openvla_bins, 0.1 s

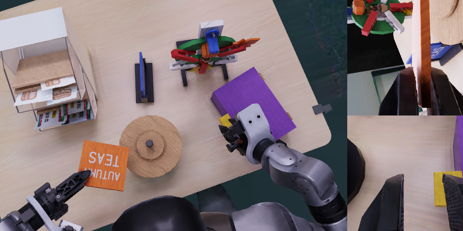R 112 21 854, -52 -42 74, 82 -49 30, 22. L -165 118 773, 70 -55 46, -25 42 87, 5. Camera 968, 0 -20 -98

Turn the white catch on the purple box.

131 133 127 132 127 124 101 128 128 128 128 128 128 0
